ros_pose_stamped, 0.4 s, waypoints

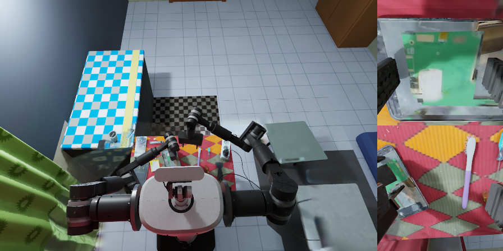R 423 -52 164, 0 1 -100, -16 -99 -1, 80. L 426 72 24, 0 -1 -100, -96 -26 0, 70. Camera -159 -18 1426, 50 -2 -86, -4 -100 0
right_pose: {position: {x: 0.4227, y: -0.0518, z: 0.1637}, orientation: {x: -0.997, y: 0.078, z: 0.002, w: 0.007}}
right_gripper: {position: 0.0800}
left_pose: {position: {x: 0.4258, y: 0.0724, z: 0.0244}, orientation: {x: 0.794, y: -0.607, z: 0.004, w: 0.003}}
left_gripper: {position: 0.0699}

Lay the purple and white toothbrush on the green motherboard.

left_pose: {position: {x: 0.4254, y: 0.0729, z: 0.0292}, orientation: {x: 0.795, y: -0.606, z: 0.004, w: 0.002}}
left_gripper: {position: 0.0686}
